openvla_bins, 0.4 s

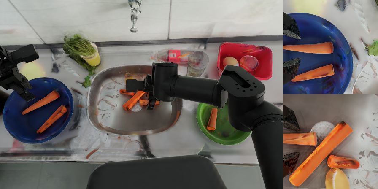R 33 32 987, -14 33 93, 0 -94 34, 48. L -447 -6 800, 6 43 90, 50 77 -40, 44. Camera 958, -5 -34 -94

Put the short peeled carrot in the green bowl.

127 129 128 128 127 129 0 128 128 128 128 128 128 117
